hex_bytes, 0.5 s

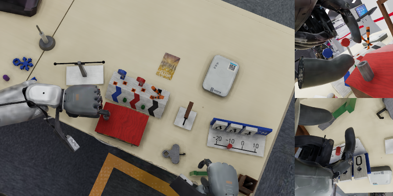R 153 1147 105, -36 93 1, -18 -8 98, 23, tips -45 149 34, -12 173 84, -19 121 31, -40 123 35, -59 115 34. L -133 1133 275, 47 88 13, -88 46 8, 26, tips 44 -120 86, 40 -152 120, 16 -111 61, -1 -116 67, -23 -112 66. Camera 1228, 0 96 28, 100 0 0

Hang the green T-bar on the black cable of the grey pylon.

7FA7FE88B82E7BA7CD8F7800800800800800800800800800800800800800800800800800800800800800A7B800800800800800800800800800800800800800800800
